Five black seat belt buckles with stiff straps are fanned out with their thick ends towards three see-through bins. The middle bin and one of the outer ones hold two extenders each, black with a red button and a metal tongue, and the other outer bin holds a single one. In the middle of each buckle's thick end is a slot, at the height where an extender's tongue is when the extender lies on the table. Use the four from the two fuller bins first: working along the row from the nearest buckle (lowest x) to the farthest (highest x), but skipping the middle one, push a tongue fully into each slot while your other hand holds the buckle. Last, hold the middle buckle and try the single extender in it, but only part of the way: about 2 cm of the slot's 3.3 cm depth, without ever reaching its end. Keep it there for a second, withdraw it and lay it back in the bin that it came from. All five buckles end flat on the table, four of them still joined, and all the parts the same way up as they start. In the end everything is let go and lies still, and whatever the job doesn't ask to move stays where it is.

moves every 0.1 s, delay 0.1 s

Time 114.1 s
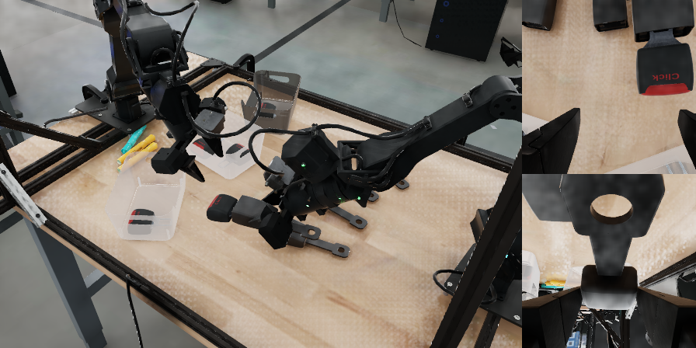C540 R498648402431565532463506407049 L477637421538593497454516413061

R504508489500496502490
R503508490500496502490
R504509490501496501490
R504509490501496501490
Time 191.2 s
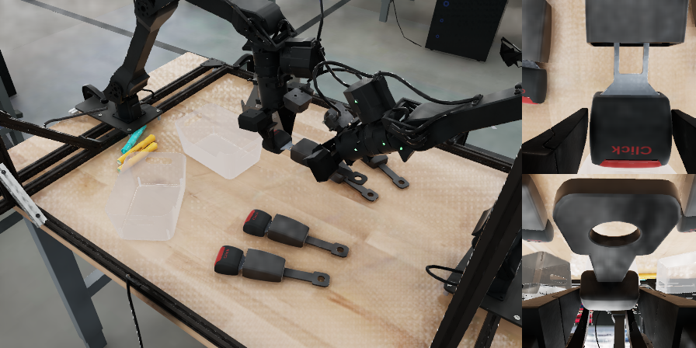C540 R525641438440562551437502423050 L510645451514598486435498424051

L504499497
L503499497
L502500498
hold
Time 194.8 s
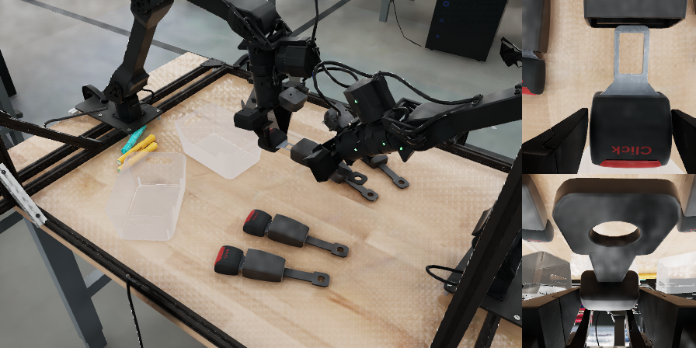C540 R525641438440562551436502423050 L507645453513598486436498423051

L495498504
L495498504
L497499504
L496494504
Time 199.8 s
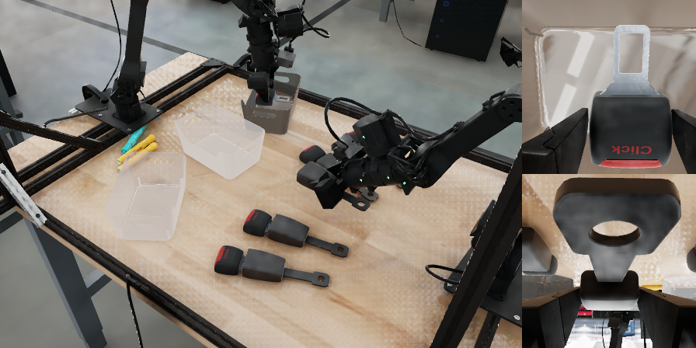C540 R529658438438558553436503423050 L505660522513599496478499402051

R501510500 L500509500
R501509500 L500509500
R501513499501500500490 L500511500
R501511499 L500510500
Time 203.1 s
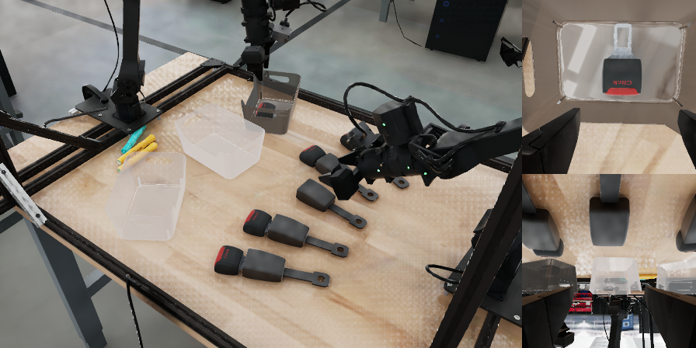C540 R534647434437556553437503423067 L501643522512599496479499402061

hold
hold
hold
hold
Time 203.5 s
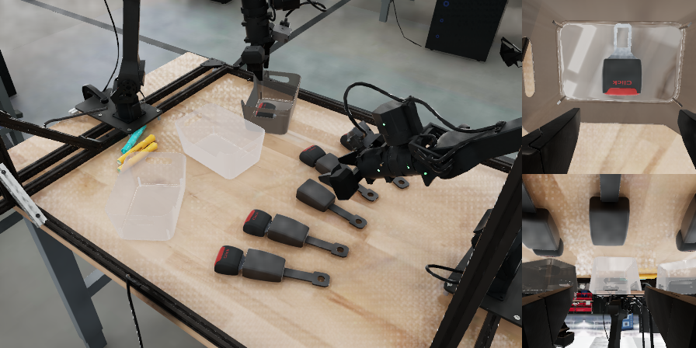C540 R534647434437556553437503423067 L501643522512599496479499402061

hold
hold
hold
hold
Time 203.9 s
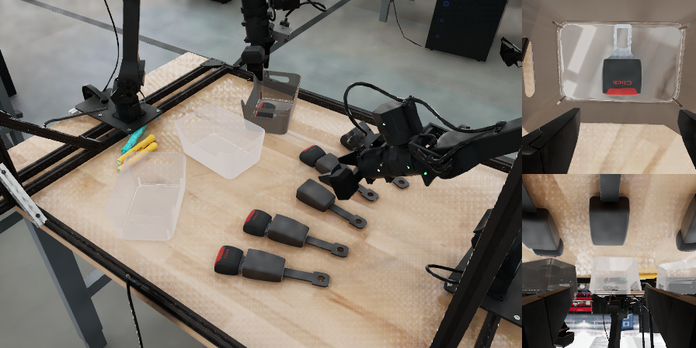C540 R534647434437556553437503423067 L501643522512599496479499402061

hold
hold
hold
hold
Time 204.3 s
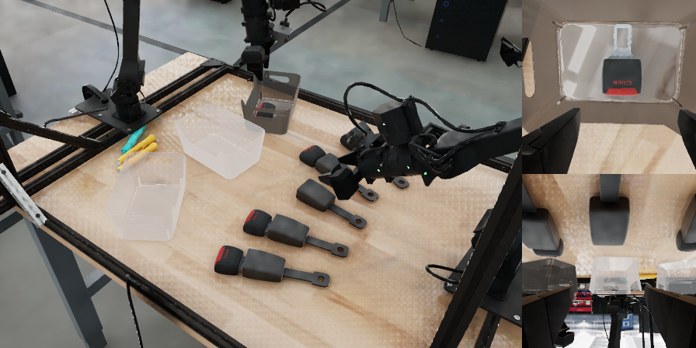C540 R534647434437556553437503423067 L501643522512599496479499402061

done
